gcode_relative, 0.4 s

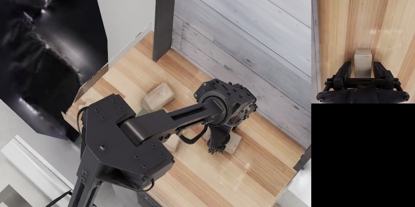R 320 -43 24, 0 -1 -100, -98 -18 0, 45. Camera 9 -165 877, 30 27 -92, 67 -74 0

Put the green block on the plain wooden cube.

G91 G1 X1.7 Y0.2 Z13.6 A0.0 B-0.4 C-0.6 S47.4
